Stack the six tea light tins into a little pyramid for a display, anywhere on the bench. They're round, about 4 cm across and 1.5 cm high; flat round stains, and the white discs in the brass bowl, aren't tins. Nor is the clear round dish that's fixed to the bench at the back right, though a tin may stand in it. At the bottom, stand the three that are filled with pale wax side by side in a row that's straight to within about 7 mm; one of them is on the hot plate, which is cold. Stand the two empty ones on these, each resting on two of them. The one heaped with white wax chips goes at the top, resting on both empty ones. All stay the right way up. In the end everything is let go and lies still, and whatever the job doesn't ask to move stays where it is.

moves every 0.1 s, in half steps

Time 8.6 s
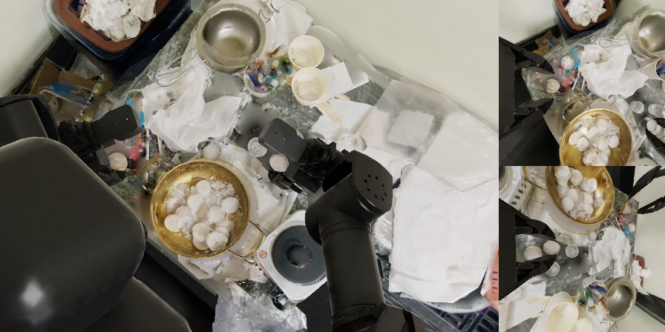C578 R511833325462590522548500588039e529734237 L432832326522597509535500406058e358739284

R504524500
R503520499
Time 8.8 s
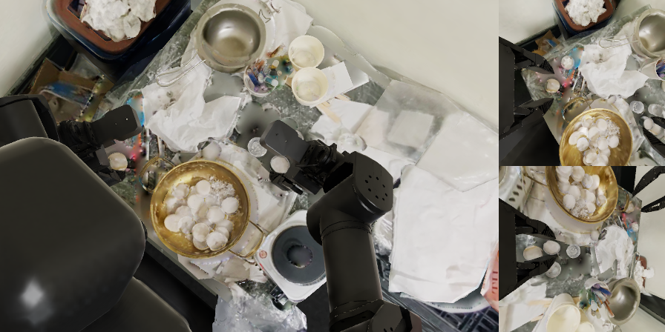C578 R512836325462590521548500588039e528735239 L432832326522597509535500406058e358739284

R500512500
R503506499
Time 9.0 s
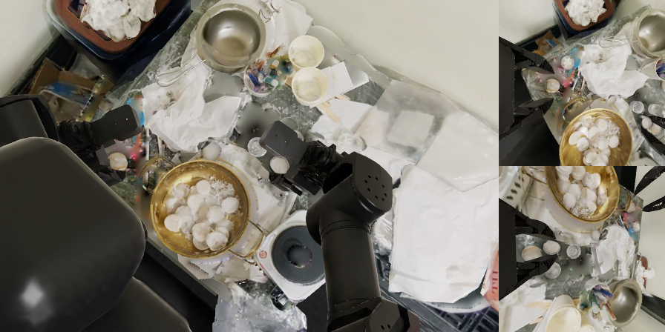C578 R512837325462590521548500588039e528735239 L432832326522597509535500406058e358739284

R502502501500498500514
R500500500500498500512
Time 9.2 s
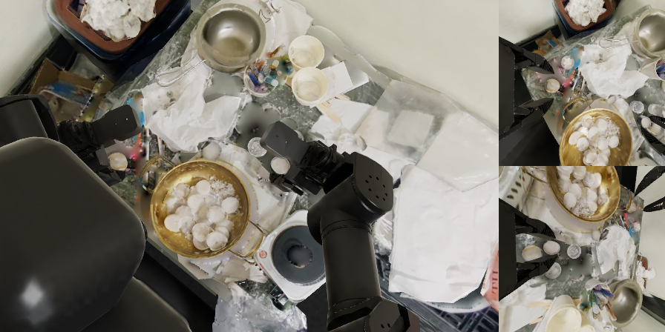C578 R512837325462590521548500588044e528735239 L432832326522597509535500406058e358739284

R497480501498502499509
R497460503
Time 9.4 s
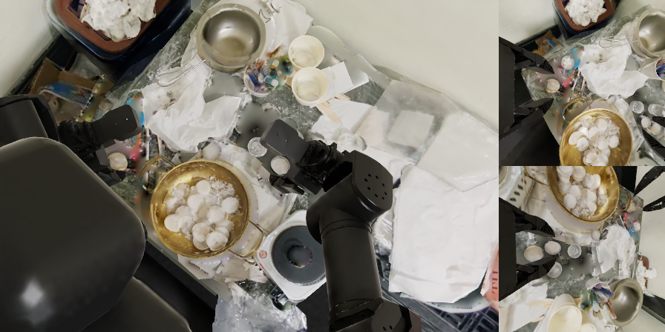C578 R512835325462590520549500587049e529734239 L432832326522597509535500406058e358739284

R481462517501504498500
R469476525499508497500
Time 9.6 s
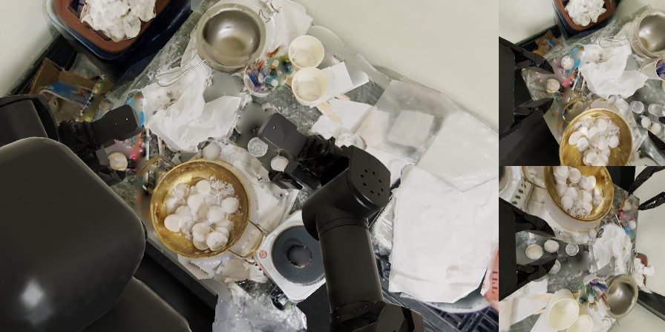C578 R511831326464591521551500586049e529734238 L432832326522597509535500406058e358739284

R460486528499510497505
R464492527499512497505
